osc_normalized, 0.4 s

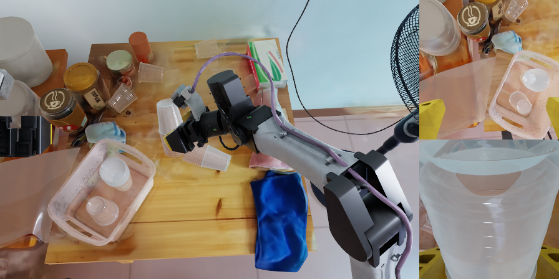R 376 106 130, 4 87 -49, 83 -30 -47, 61. L 281 358 307, 47 1 -89, -1 -100 -1, 94. Camera 45 10 795, 43 1 -90, 3 -100 0

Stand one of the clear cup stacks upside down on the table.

[0.156, 0.255, -0.206, 0.078, -0.284, 0.053, -0.21, 0.000, 0.000, 0.000, 0.000, 0.000, 0.000, -1.00]
